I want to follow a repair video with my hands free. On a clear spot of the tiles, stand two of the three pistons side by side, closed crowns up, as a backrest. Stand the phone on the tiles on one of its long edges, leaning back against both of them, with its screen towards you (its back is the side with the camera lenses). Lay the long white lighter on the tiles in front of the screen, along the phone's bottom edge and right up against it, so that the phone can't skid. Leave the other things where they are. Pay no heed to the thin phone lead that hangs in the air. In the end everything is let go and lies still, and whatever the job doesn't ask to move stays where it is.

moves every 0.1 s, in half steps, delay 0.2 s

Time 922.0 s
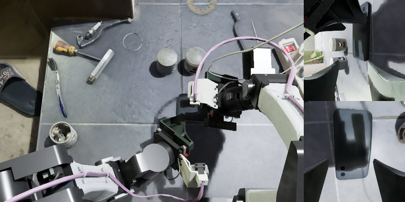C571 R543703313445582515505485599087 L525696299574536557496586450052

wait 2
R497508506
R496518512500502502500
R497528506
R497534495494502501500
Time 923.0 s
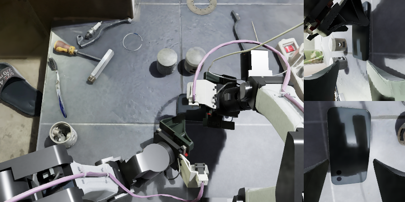C571 R543707315445582517505483598087 L525696299574536557496586450052

R498512498490502500500
R498510502488502502500
R499508506486502502500
R499510508482502501500
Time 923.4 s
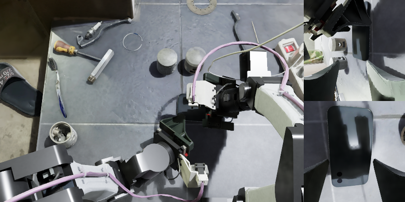C571 R543708315445582516505484599087 L525696299574536557496586450052

R499510508479502503500
R499510508479502503500
R499510508481502503500
R499508508488502502500
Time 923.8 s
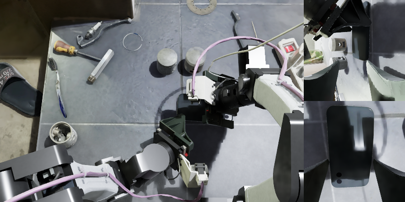C571 R543709315445583510505492600087 L525696299574536557496586450052

R499506508491502503500
R499504506494502501500
R499504506
R499504506
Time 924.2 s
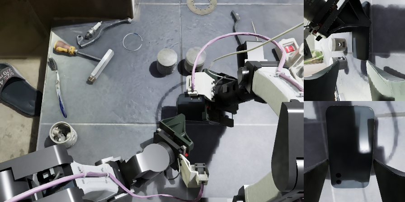C571 R543710315445583505506498600087 L525696299574536557496586450052

R499504506
R499502504
hold
hold
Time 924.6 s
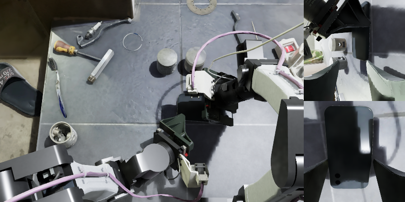C571 R543710316445583504506500600087 L525696299574536557496586450052

hold
hold
R502502498500500500475
R502502498500500500475
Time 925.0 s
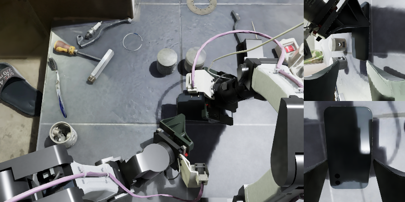C571 R543710316444583504506500600087 L525696299574536557496586450052

R500502498498500500484
R501502496498500500484
R500502498500500500484
R501500506
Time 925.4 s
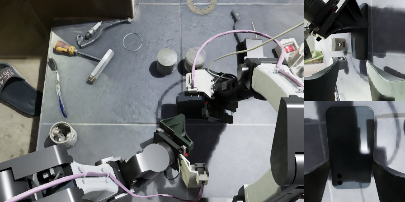C571 R543710317444583504506500600079 L525696299574536557496586450052

R500498514498500500490
R499494518490500500490
R501490518484500501490
R502490512480500501490
R500492510480500501490
R499492506480500501490
